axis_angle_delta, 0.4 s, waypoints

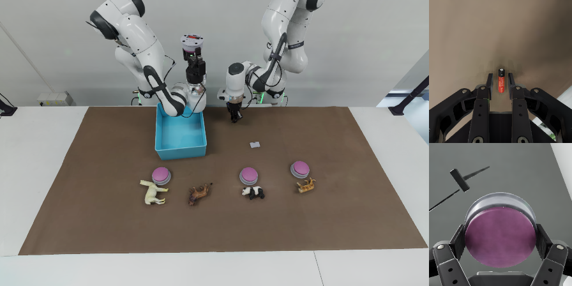R 294 -84 483, 0 0 100, -85 -52 0, 79. L 263 123 21, -4 8 -100, -90 -44 0, 26. Camera 1052 -27 891, -58 3 -81, 2 100 2

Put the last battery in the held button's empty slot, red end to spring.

right gripper: 3.9
left position: 0.0 -0.5 -0.5; rotation: -0.41 0.69 -0.59 0.2; gripper: 2.6
